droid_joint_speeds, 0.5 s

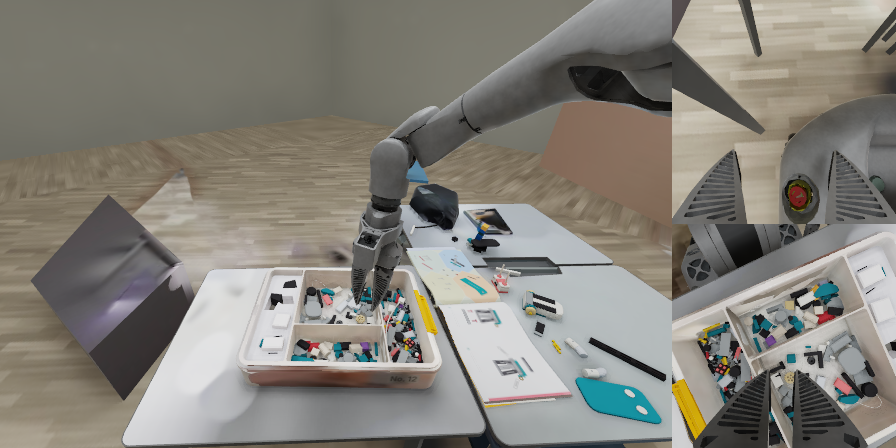R joints 74 -8 -149 -79 41 29 51, 498 -40 116, -8 9 -99, 42 91 5, 30. L joints 100 3 -5 -137 -2 66 -5, 204 265 -207, 35 0 -94, 0 -100 0, 119. Base. Camera 43 24 590, 86 1 -51, 2 -100 0

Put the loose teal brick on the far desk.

[-0.05, 0.08, 0.04, 0.08, 0.04, -0.03, 0.04, 0.74, 0.00, 0.00, 0.00, 0.00, 0.00, 0.00, 0.00, 0.01, 0.000, 0.000, 0.000]
